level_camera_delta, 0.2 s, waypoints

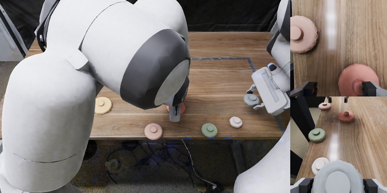R 442 676 517, -57 82 -1, -2 0 100, 62. L 112 709 503, 3 100 1, 0 -1 100, 58. Camera 781, 0 79 62, 100 0 0

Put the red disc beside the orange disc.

R500500500500500500459 L512503520499498504499
